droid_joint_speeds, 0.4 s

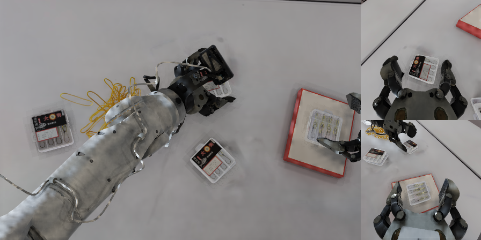R joints -63 -14 22 -102 -50 -7 -18, 373 -228 90, 60 68 -41, 78 -60 16, 101. L joints 57 -69 -31 -69 70 -10 0, 480 -10 34, 57 -71 -42, -81 -56 -16, 101. Camera 152 200 883, 26 -15 -95, -4 -99 14

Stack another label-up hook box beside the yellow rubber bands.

[0.00, 0.00, 0.00, 0.00, 0.00, 0.00, 0.00, 0.15, 0.00, -0.02, 0.01, 0.05, 0.01, 0.01, 0.04, 0.22]
